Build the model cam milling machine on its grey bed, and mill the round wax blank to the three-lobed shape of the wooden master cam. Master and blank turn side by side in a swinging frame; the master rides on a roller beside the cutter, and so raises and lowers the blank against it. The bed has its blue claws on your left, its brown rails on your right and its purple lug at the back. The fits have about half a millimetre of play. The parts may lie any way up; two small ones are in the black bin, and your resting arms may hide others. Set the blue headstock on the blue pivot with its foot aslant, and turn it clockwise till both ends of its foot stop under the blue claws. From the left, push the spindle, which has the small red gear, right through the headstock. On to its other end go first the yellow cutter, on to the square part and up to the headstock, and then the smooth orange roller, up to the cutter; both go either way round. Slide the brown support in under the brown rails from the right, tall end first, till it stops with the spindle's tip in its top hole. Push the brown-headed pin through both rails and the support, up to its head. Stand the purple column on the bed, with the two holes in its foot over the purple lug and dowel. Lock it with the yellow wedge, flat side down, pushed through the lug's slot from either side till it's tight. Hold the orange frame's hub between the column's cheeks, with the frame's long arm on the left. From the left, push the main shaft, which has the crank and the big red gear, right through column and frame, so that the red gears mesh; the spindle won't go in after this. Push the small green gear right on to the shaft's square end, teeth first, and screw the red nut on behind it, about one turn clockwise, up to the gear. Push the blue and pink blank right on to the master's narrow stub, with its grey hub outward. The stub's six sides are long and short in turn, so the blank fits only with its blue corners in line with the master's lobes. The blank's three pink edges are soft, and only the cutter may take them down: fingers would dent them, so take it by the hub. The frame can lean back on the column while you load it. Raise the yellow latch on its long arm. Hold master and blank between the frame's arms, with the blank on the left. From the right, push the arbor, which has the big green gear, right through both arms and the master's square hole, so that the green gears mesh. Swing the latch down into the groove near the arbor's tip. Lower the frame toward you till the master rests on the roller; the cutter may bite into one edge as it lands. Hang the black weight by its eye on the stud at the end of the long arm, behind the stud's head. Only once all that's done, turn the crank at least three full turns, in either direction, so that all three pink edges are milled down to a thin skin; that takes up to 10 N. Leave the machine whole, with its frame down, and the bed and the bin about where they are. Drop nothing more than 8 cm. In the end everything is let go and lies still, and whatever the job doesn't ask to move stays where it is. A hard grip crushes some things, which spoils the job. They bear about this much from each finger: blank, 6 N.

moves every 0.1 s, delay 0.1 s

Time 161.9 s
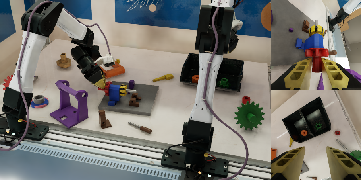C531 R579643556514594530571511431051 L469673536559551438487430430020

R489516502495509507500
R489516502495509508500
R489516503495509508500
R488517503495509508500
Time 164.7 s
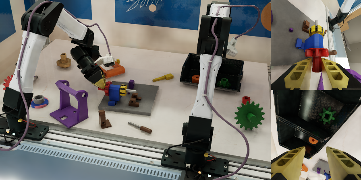C531 R572668573494598519510519402051 L469673536559551438487430430020

R484520497492508510500
R484519497492509510500
R484519497492509510500
R485516495492506508500
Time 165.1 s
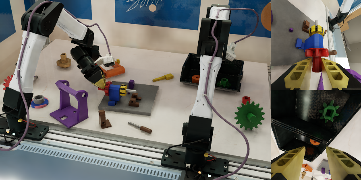C531 R571671575490598518501518402051 L469673536559551438487430430020

R485516494492505508500
R485515494492505508500
R485516494492505508500
R485517494492505508500
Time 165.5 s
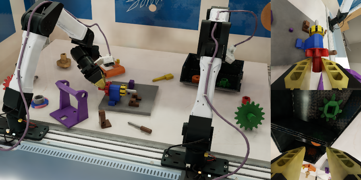C531 R571673577488598518494518402051 L469673536559551438487430430020

R485517493491505508500
R485516493492505508500
R486514492492503507500
R486512490492502506500
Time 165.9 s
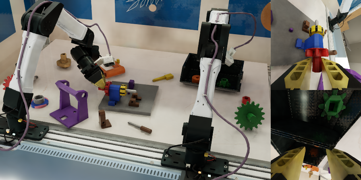C531 R570675578485597518489516402051 L469673536559551438487430430020

R487511490493501506500
R487511489493500505500
R487511489493500505500
R488511489493499505500
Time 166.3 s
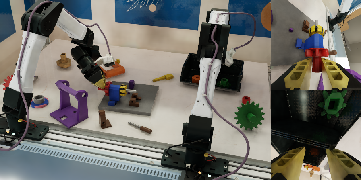C531 R570675578485597518488516402051 L469673536560551438487430430020

R488511489493499504500
R491510491494499503500
R495506494496500502500
R498503496
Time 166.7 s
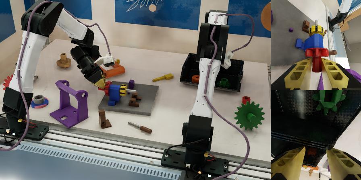C531 R567678576482597513488511401051 L469673536560551438487430430020

R501501498
hold
hold
hold
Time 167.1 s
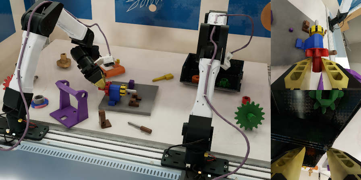C531 R566678575481597512488509401051 L469673536560551438487430430020

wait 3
R501503502500502501500
R500505503499504502500
R499507505499505503500
R498505507500506503500
R498500508501506503500
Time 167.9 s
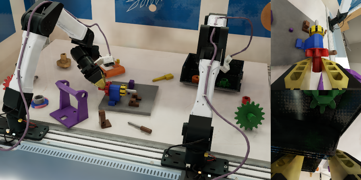C531 R566682575479597509485506401051 L469673536560551438487430430020

R499497508502506502500
R499496509502505502500
R499498508502505502500
R500498507502504502500
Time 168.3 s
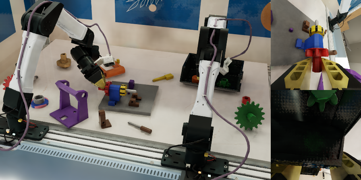C531 R565683576477597510479505402051 L469673536560551438487430430020

R500497505502502501500
R500497505
R500497505
R501498505
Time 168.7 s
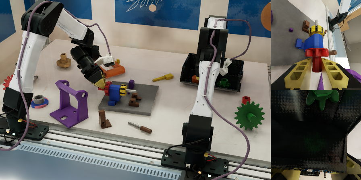C531 R565683576476597510477504403051 L469673536560551438487430430020

R501498505
R501498505
R501499505
R501499505
R501500505
R500502505
R499504504
R499506503
R498507503
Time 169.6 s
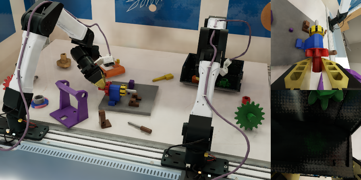C531 R565685577476597510477505403051 L469673536560551438487430430020

R498506504
R498505504
R498503504
R497504504
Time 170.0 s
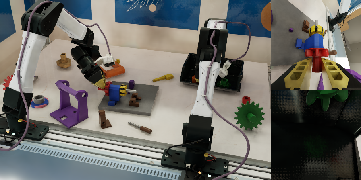C531 R565687577476597511477505403051 L469673536560551438487430430020

R497502503
R497502503
R497501502
R497501502
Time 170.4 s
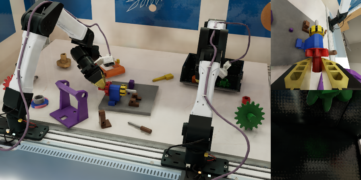C531 R565687578476596511476505403051 L469673536560551438487430430020

R497501502
R497501502
R497500501
R497500501
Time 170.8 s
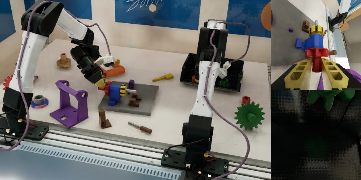C531 R565687578476596511477506403051 L469673536560551438487430430020

hold
R500497501
R501497501
R501498500
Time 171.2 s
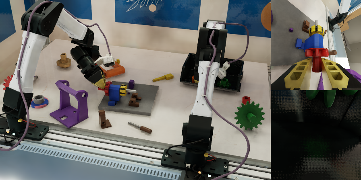C531 R564688578476596511477506403051 L469673536560551438487430430020

R501497500
R501498500
R501497500
R501497500
R501497500
R501498500
R501497500
R501498500
R501498500
R501498500
R501498500
R501498500
R501498500
R501498500
R500498500
R499497500
R498497500
R499497500
R499497500
R499497500
R499497500
R499497500
R499497500
R499497500
R499497500
R499497500
R499497500
R499498500
R499498500
R499498500
R499498501
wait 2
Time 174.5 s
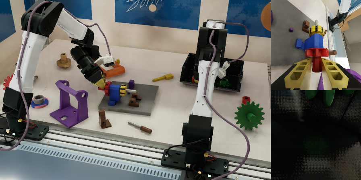C531 R564688578476596511477506403051 L469673536560551438487430430020

hold
hold
R501500500500500500460
R501500500500500500460
R500500500500500500460
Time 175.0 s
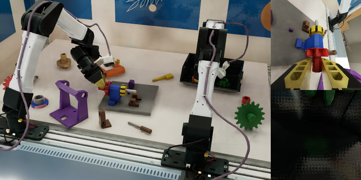C531 R563687578476596511477506403044 L469673536560551438487430430020

R500500500500500500460
R500491500500500500460
R500483500
R500475500
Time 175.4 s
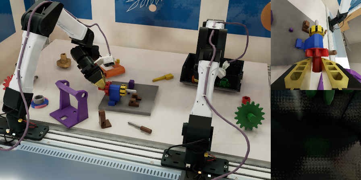C531 R564685579476596513477507403044 L469673536560551438487430430020

R499475497
R498490493496500501490
R497508489493500502490
R497522488491500502490
